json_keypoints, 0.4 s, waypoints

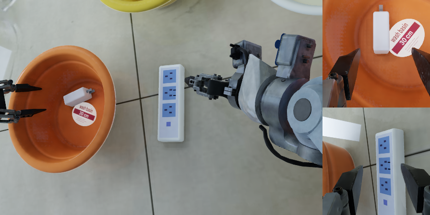R 455 -29 115, 30 74 -60, 4 -64 -77, 42. L 424 365 107, 23 -53 -81, -92 -38 0, 54. Camera 301 -201 716, 16 37 -92, 7 -93 -37
{"right": {"points": [419.4, -117.8, 186.3, 453.9, -8.8, 138.5, 456.5, -48.2, 90.7]}, "left": {"points": [396.5, 429.3, 204.4, 389.3, 351.0, 106.5, 457.9, 379.5, 106.9]}}

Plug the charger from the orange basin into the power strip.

{"right": {"points": [418.4, -116.9, 186.0, 452.4, -7.9, 138.0, 455.1, -47.0, 90.5]}, "left": {"points": [400.4, 425.0, 194.2, 395.3, 347.7, 96.1, 459.7, 374.4, 96.5]}}
